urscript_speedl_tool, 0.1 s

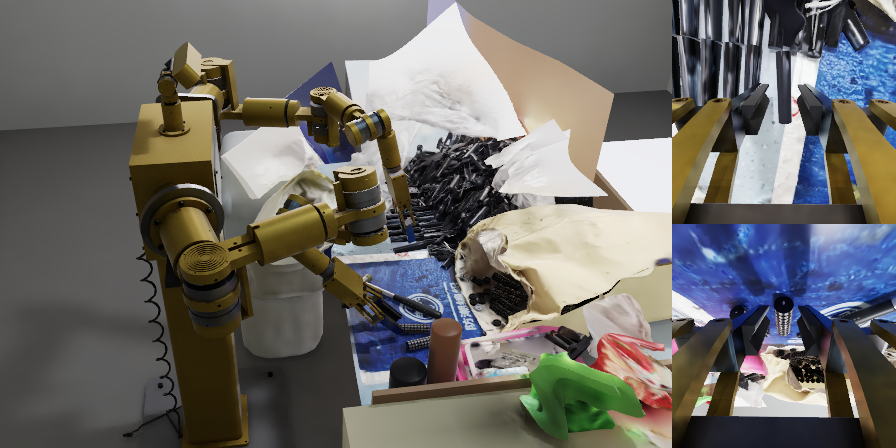R 146 1182 1302, 73 69 -2, 2 1 100, 31. L 204 1154 1640, 24 97 6, 25 0 -97, 31. Camera 1211, 0 56 83, 100 0 0

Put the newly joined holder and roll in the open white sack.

speedl(in_tool([-0.064, 0.008, 0.021, 0.02, 1.29, -0.03]), a=5) # right
rq_move(166) # right
speedl(in_tool([0.000, 0.000, 0.000, 0.00, 0.00, 0.00]), a=5) # left
rq_move(165) # left
